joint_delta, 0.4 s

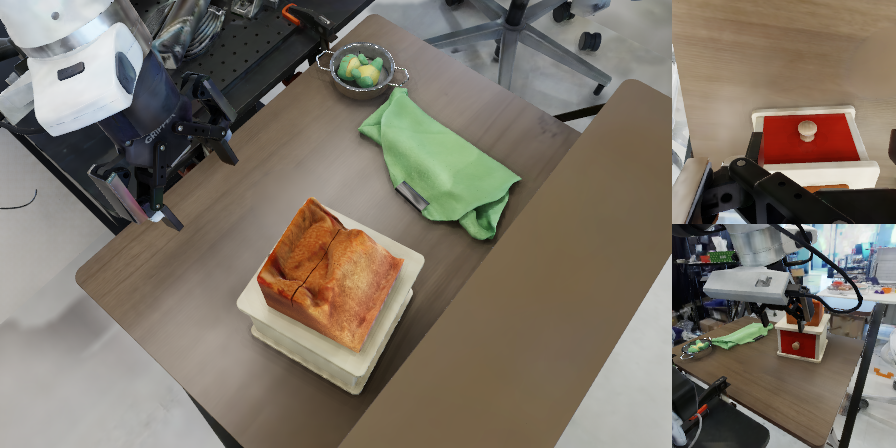R joints -40 11 18 -142 36 168 -68, 496 -208 148, 34 6 -94, -19 98 0, 89. Camera 785 -318 629, -30 33 -89, 73 68 0

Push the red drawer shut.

R504497493504497487502499
